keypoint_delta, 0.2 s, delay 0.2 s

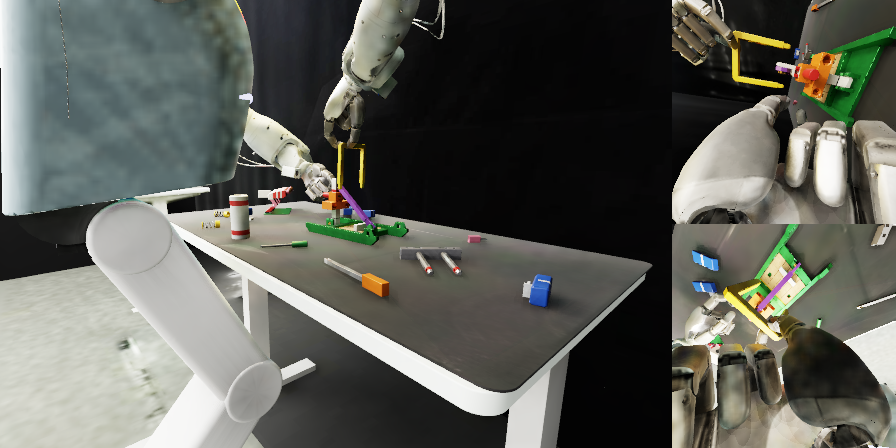R 25 -22 875, 19 95 26, 70 6 -71, 9, tips -33 -87 197, -29 -100 196, -18 -75 101, 2 -78 93, 20 -85 82. L 4 90 1004, 28 10 -96, 46 86 22, 19, tips -44 86 194, -43 113 194, -21 77 100, 0 79 94, 18 86 83. Camera 200, 0 19 98, 100 0 0

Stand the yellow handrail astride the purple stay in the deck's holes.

R498527501512498495500497508t500500500r500500500 L500500500502504501498497499t500501500
